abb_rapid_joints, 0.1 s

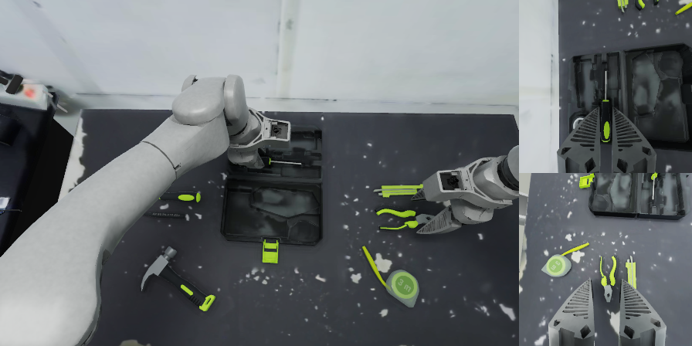R joints 32 -60 -122 -91 26 -22 63, 521 -293 78, -1 16 -99, 100 1 -1, 64. L joints -19 15 113 -51 -33 21 -56, 667 67 57, 15 -18 -97, -98 8 -16, 25. Camera 330 56 808, 37 1 -93, 1 -100 -1
T_ROB_R: MoveAbsJ [32.1,-59.8,-121.6,-91.1,26.3,-22.0,63.2], vmax, fine, tool0;
T_ROB_R: g_MoveTo 64.3;
T_ROB_L: MoveAbsJ [-19.0,15.1,112.9,-50.6,-33.2,21.5,-55.9], vmax, fine, tool0;
T_ROB_L: g_MoveTo 24.8;

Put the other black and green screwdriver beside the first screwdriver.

T_ROB_R: MoveAbsJ [33.0,-59.5,-122.3,-91.1,26.7,-21.8,62.6], vmax, fine, tool0;
T_ROB_R: g_MoveTo 64.9;
T_ROB_L: MoveAbsJ [-19.1,15.1,112.9,-50.8,-33.1,21.5,-55.6], vmax, fine, tool0;
T_ROB_L: g_MoveTo 24.7;
